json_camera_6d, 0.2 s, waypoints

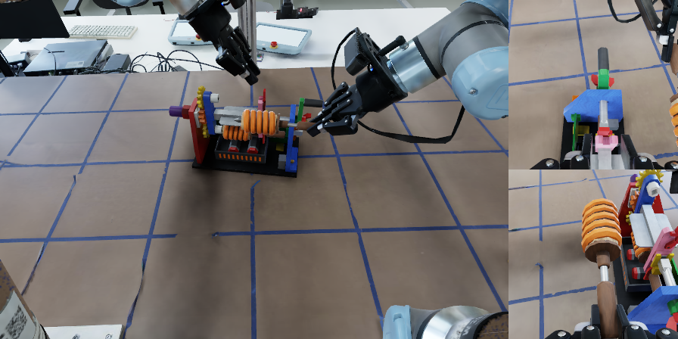R 122 -85 586, -67 40 63, 15 -75 64, 18. L -3 -208 638, 59 60 53, -15 73 -66, 29. Camera 612, -2 -65 -76
{"right": {"position": [0.122, -0.085, 0.586], "rotation": [-0.729, -0.523, -0.442, 0.150, -0.752, 0.642], "gripper": 0.018}, "left": {"position": [-0.003, -0.208, 0.638], "rotation": [0.790, -0.312, -0.529, -0.154, 0.734, -0.662], "gripper": 0.029}}

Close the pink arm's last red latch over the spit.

{"right": {"position": [0.122, -0.085, 0.586], "rotation": [-0.728, -0.524, -0.442, 0.150, -0.751, 0.643], "gripper": 0.000}, "left": {"position": [-0.003, -0.207, 0.640], "rotation": [0.791, -0.313, -0.526, -0.151, 0.733, -0.663], "gripper": 0.030}}
